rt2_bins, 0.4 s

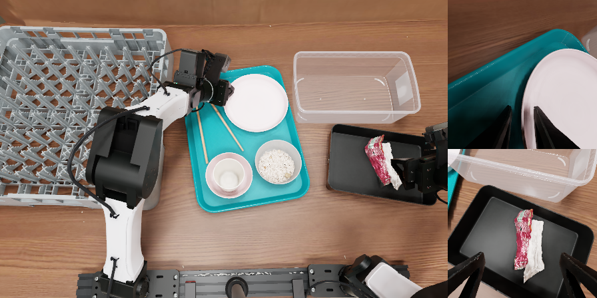R 259 -387 140, 58 15 -80, 24 -97 -1, 80. L 517 23 28, 43 -57 -70, -49 -80 35, 25. Camera 71 36 790, 33 0 -95, -3 -100 -1

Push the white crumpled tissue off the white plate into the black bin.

0 128 128 128 128 128 128 36 116 138 161 128 130 127 158
